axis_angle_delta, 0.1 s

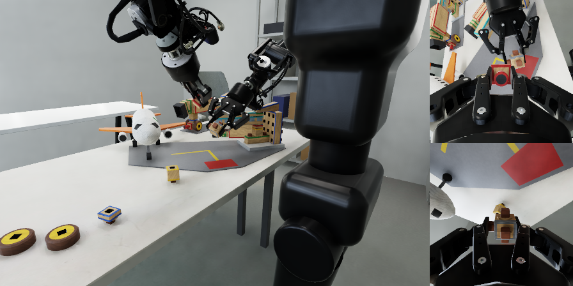R 322 47 122, 14 74 -66, -93 -14 -34, 43. L 320 112 218, 26 -70 -67, -90 8 -43, 31. Camera -131 587 296, 62 -73 -29, -77 -64 0

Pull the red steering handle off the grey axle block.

right position: -1.2 -1.9 -1.7; rotation: -0.94 0.19 0.28 9.3; gripper: 0.0
left position: 0.0 0.0 0.0; rotation: 0.05 1.00 0.01 0.1; gripper: 0.0
